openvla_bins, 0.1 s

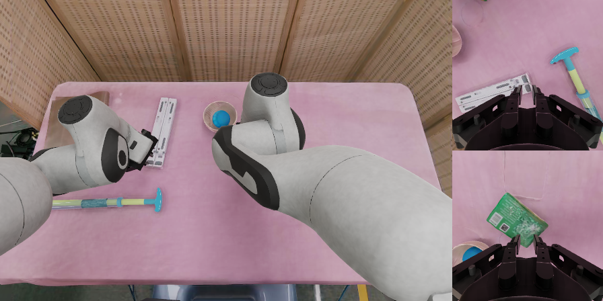R 75 3 799, -2 40 92, 0 92 -40, 26. L -246 21 809, 12 31 94, -45 86 -22, 20. Camera 864, -1 -38 -92

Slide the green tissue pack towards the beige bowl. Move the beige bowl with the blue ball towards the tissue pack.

133 125 128 128 128 128 78 146 113 133 132 134 142 62
